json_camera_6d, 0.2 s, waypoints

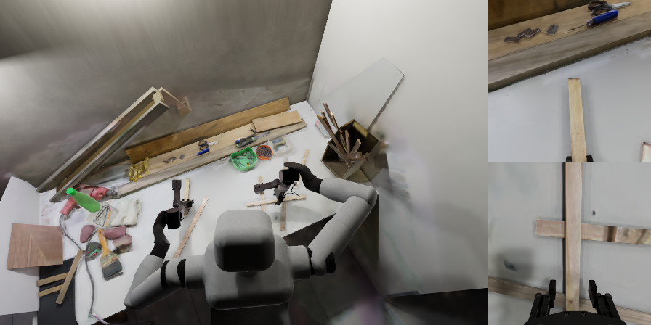R 173 191 1351, -13 52 84, -13 -85 51, 44. L -317 209 1369, -1 -17 99, 100 -5 1, 20. Camera 1311, -2 -51 -86
{"right": {"position": [0.173, 0.191, 1.351], "rotation": [-0.984, 0.044, -0.175, -0.128, -0.852, 0.508], "gripper": 0.044}, "left": {"position": [-0.317, 0.209, 1.369], "rotation": [-0.047, -0.984, -0.170, 0.999, -0.048, 0.006], "gripper": 0.020}}

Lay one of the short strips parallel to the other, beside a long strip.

{"right": {"position": [0.173, 0.192, 1.352], "rotation": [-0.984, 0.055, -0.172, -0.136, -0.851, 0.507], "gripper": 0.044}, "left": {"position": [-0.317, 0.213, 1.373], "rotation": [-0.046, -0.985, -0.167, 0.999, -0.048, 0.004], "gripper": 0.008}}
